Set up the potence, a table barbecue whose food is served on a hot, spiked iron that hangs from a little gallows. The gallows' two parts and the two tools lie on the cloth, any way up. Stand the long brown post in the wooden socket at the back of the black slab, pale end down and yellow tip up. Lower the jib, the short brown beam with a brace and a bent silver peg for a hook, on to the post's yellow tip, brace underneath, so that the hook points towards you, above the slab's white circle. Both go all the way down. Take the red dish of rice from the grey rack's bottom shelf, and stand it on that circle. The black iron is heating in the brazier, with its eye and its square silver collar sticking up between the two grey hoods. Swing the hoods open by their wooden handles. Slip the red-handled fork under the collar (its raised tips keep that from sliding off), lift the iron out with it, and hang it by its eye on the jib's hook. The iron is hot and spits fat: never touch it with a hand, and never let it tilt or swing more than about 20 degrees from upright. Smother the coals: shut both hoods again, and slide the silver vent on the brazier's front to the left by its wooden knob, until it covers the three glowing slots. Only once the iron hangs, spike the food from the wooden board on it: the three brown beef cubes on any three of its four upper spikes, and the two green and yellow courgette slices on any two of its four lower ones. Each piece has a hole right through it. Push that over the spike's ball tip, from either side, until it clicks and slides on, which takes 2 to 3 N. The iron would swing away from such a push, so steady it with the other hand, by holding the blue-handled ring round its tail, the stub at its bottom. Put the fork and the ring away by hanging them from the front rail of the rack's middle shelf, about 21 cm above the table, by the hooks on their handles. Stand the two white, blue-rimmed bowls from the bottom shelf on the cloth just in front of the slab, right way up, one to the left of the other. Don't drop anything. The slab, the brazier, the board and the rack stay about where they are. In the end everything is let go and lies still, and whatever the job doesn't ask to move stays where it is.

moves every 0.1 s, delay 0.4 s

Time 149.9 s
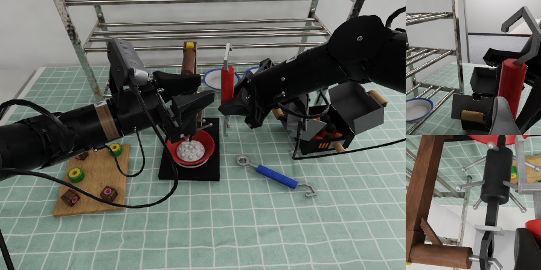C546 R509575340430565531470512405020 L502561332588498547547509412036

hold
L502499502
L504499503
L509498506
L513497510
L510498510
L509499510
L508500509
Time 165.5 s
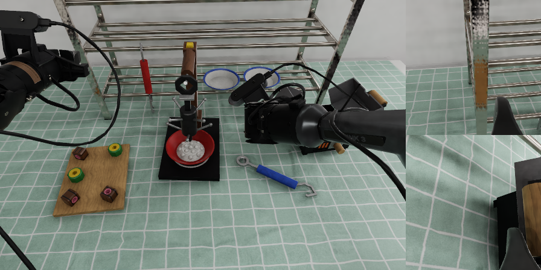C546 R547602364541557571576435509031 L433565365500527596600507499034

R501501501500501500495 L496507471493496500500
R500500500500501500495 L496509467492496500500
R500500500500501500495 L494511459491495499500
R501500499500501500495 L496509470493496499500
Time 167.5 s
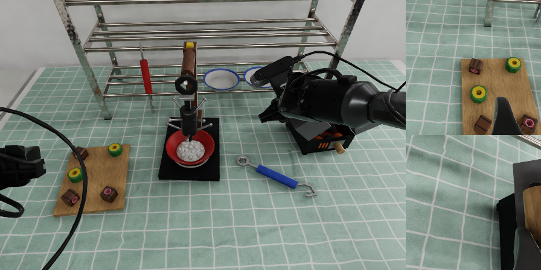C546 R554597366523569568590459511020 L433578311495559581600500507034

R513500500498500512500 L501503499
R512501499498500512500 L501503499
R512501499499500511500 L501503499
R511501500499500510500 L501502499
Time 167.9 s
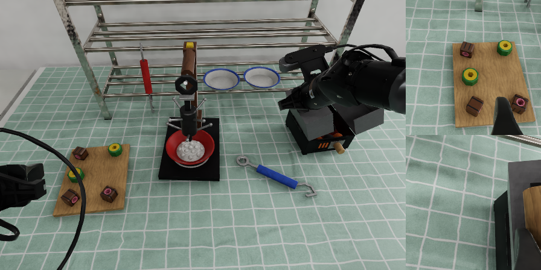C546 R561595367509575566597478512020 L434580307498560580600499503034

R509501499499500509500
R508501499499500508500
R507501499499500508500
R506501499499500507500
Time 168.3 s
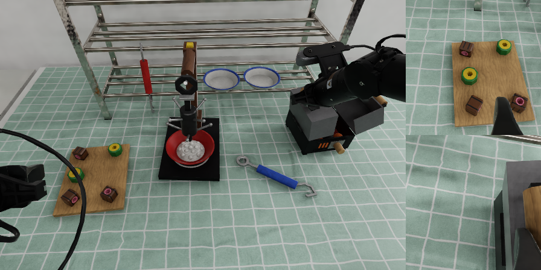C546 R565595368500576565599490512020 L435581307499561580600499503034

R505502499500500506500
R504501499500500504500
R502501499
hold
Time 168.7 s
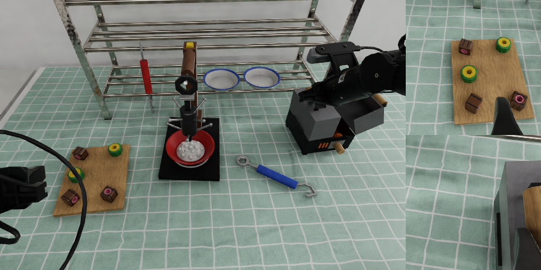C546 R568595368494577564599498512020 L435581307498561579600499503034

hold
R501501498
R501501498
hold
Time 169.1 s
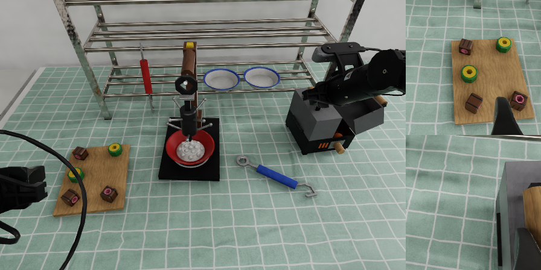C546 R568595368492577564599501512020 L435581307498561579600499503034

hold
hold
hold
hold
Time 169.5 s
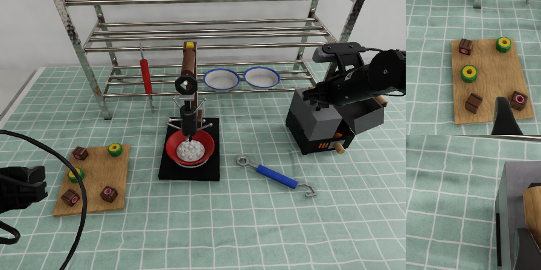C546 R568595368491576564599501512020 L435581307498561579600499503034

R500501499499500500511
R500501499499500500511
R500499500500500500508
R499496502
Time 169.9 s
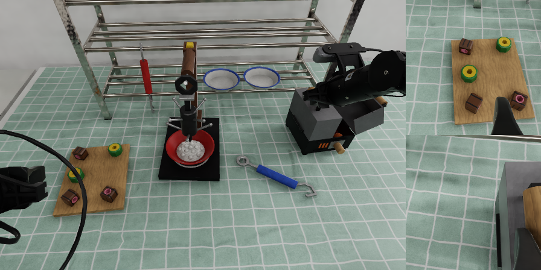C546 R568595368491576564599501512020 L435581307498561579600499503034

R499496503
R499496503
R499496503
R500492499
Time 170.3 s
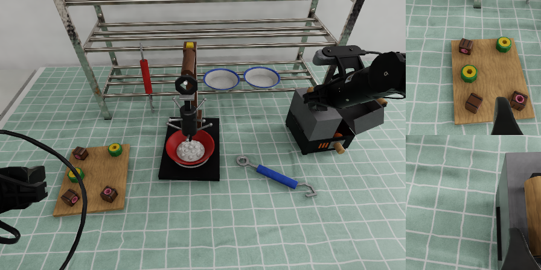C546 R569596367491578563599501512031 L435581307498561579600499503034

R500489496
R506481489501501501500
R512477483499502502500
R528474480498506505500
R539473481498509508500
R543476485499509509500
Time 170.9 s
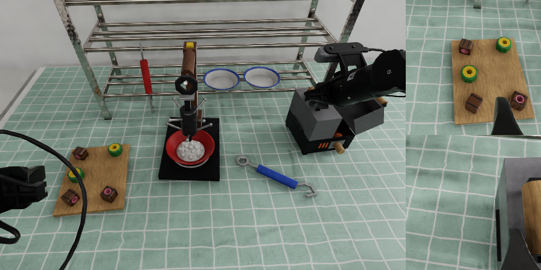C546 R569593366491576565599501512031 L435581307498561579600499503034

R540478488500507510500
R537480490501505510500
R537488495500502510500
R538496499500499510500
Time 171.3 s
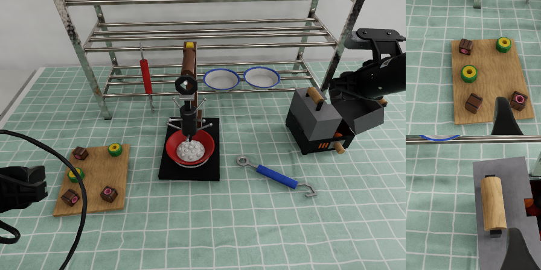C546 R580583361492576565600509502031 L435581307498561579600499503034

R532502502500497509500
R528515507499495509500
R526524512499493508500
R526529514499491507500
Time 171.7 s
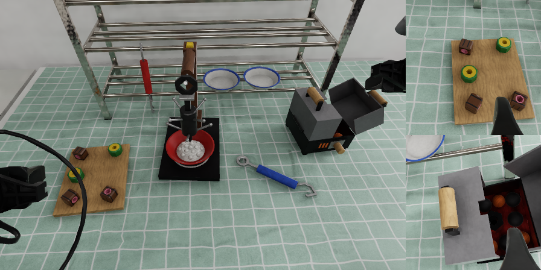C546 R594577359488573567598521496031 L435581307498561579600499503034

R523529513500491506500
R519525511501492506500
R514521509501494505500
R511517507501495504500
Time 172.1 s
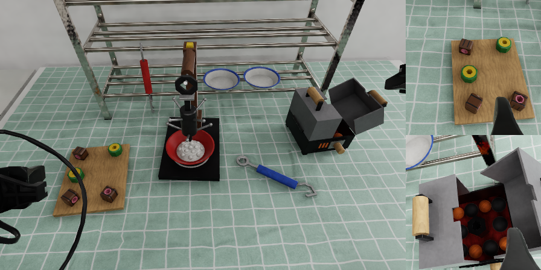C546 R604583362478571567596529500031 L435581307498561579600499503034

R508514506501495503500
R505512504501495503500
R504510503501496503500
R503509502501497503500
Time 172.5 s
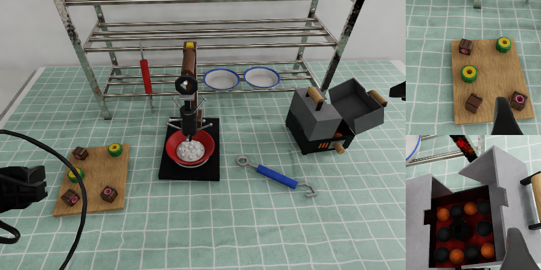C546 R611590365472569567594534505031 L435581307498561579600499503034

R503509502501497502500
R503509503500497502500
R504509503500497503500
R502508502500497503500
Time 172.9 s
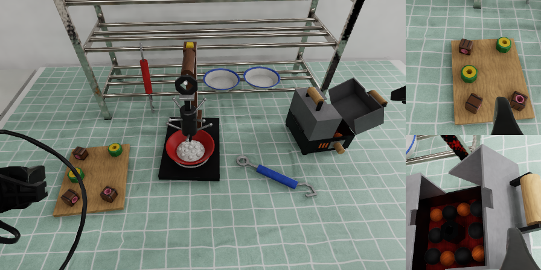C546 R614593366469567567593535508031 L435581307498561579600499503034

R500506500500497502500
R498504500
R497503500
R497503500
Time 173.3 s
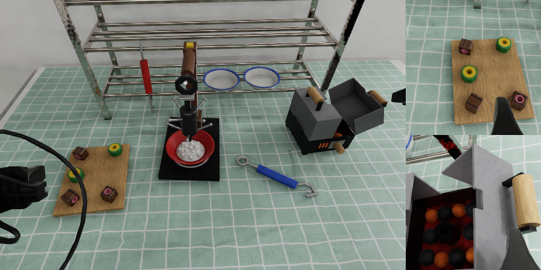C546 R616595367468567567593536509031 L435581307498561579600499503034

R497503500
R498502500
hold
hold
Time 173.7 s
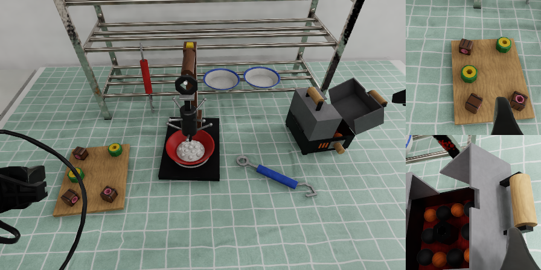C546 R616595367467566567593536510031 L435581307498561579600499503034

hold
hold
R498502502
R497503504
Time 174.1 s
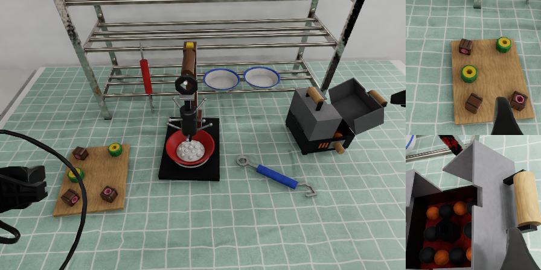C546 R615596367465566566592537511031 L435581307498561579600499503034

R495507509
R494511513
R493514516
R493514517
R494511515
R494509513
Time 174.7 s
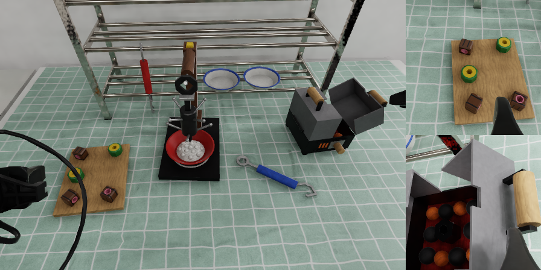C546 R614598368464566566591539511031 L435581307498561579600499503034

R496506509
R497504507
R498502505
R499501504
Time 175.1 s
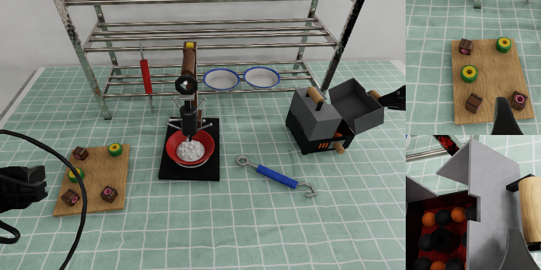C546 R612602373464566566591539511031 L435581307498561579600499503034

R499500503501500499495
R499500502501500499495
R499499502501500499495
R499500502500501499495
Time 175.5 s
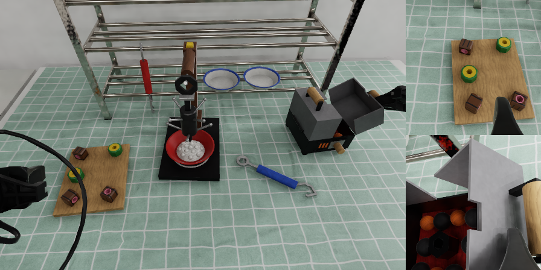C546 R612603374464566566591539511031 L435581307498561579600499503034

R500500502500501499495
R500500501500500499495
R500500500500500500495
hold
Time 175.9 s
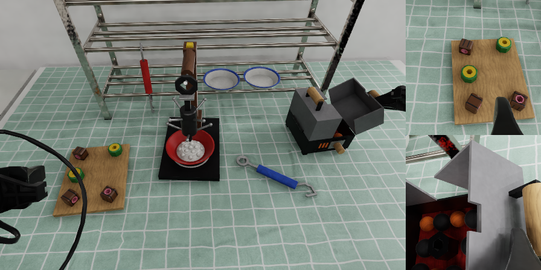C546 R612603374464566566592538512024 L435581307498561579600499503034

hold
hold
hold
R498498499500500499500
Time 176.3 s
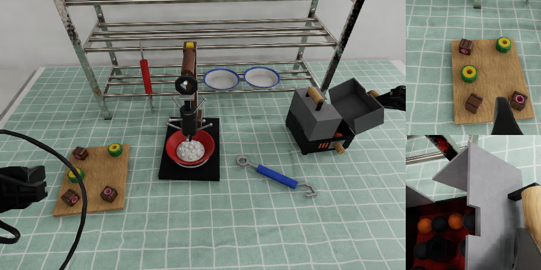C546 R612603375465566566592538511020 L435581307498561579600499503034

R496496499500500498500
R490492498500500494500
R484487496501500491500
R478484495501500490500
R475483495501500489500
R473486495502501489500
R471489494502500488500
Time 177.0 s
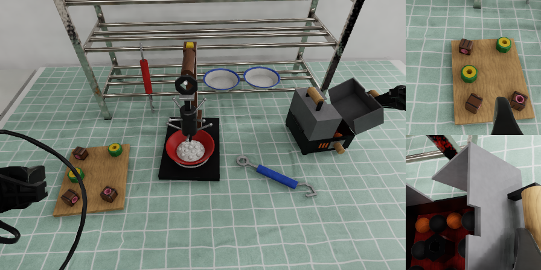C546 R611602374469568567594532511020 L435581307498561579600499503034

R472493495501500489500
R475496495501500490500
R479499496501500492500
R483500496501500493500
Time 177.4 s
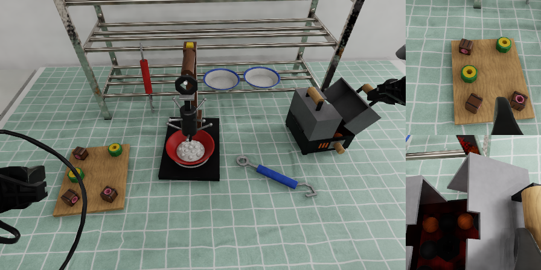C546 R603596373478570568598519512020 L435581307498561579600499503034

R486501497500501494500
R488502497500501495500
R490502497500500495500
R492502498501500496500
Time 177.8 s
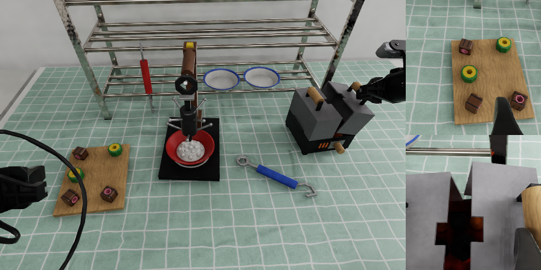C546 R596595372485571569599509512020 L435581307498561579600499503034

R493502498501500496500
R492502498501500496500
R495501498501500497500
R497501499
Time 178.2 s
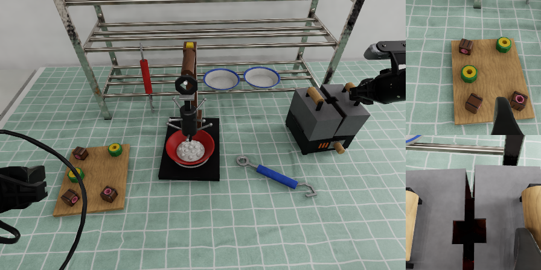C546 R592595372489571569599504512020 L435581307498561579600499503034

hold
hold
hold
hold
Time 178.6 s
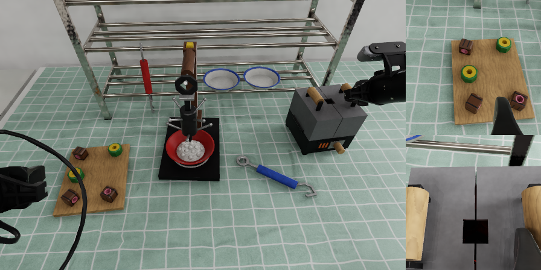C546 R590595371491571570599501512020 L435581307498561579600499503034

hold
hold
hold
hold
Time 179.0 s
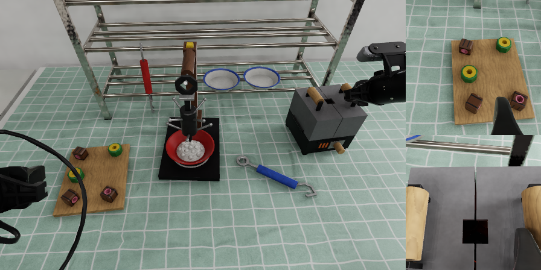C546 R590595371491571570599500512020 L435581307498561579600499503034

R499501499499500500511
R500501499499500500511
R500500499499500500507
R502500499
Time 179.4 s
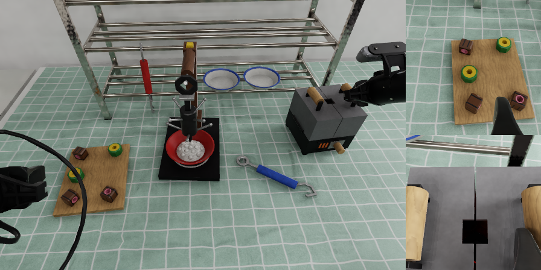C546 R590595371491570571599500512020 L435581307498561579600499503034

hold
hold
R502496497
R504493494
